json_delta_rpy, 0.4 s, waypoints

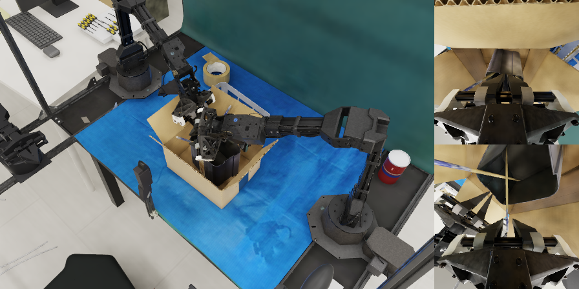R -138 7 186, -5 64 -77, -69 -58 -44, 19. L -65 50 143, -4 -33 -94, 100 2 -5, 0. Camera -617 -523 1074, 46 41 -79, 67 -74 0

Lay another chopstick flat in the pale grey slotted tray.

{"right": {"position": {"x": 0.9, "y": 23.4, "z": -26.9}, "rotation": {"roll": 0.8, "pitch": 0.0, "yaw": -0.1}, "grip": 0.36}, "left": {"position": {"x": 1.5, "y": 2.5, "z": -5.7}, "rotation": {"roll": 1.3, "pitch": 0.0, "yaw": 0.2}}}
